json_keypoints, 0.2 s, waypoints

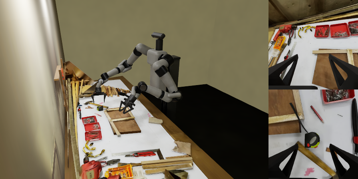R 537 -171 74, 8 40 -92, 98 -19 0, 89. L 464 290 180, 73 18 -66, 2 -97 -25, 89. Base. Camera 866 1536 821, -35 -87 -34, -93 37 0
{"right": {"points": [527.9, -218.8, 184.3, 483.6, -160.9, 74.5, 590.8, -181.9, 74.5]}, "left": {"points": [377.2, 268.3, 259.6, 465.5, 237.3, 166.8, 463.4, 343.1, 193.6]}, "base": [0.0, 0.0, 0.000]}

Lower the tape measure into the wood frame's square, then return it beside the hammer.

{"right": {"points": [530.4, -216.4, 175.2, 493.2, -160.8, 65.1, 585.5, -178.3, 65.1]}, "left": {"points": [377.1, 268.3, 259.5, 465.4, 237.3, 166.7, 463.3, 343.1, 193.5]}, "base": [-0.1, 0.0, 0.000]}
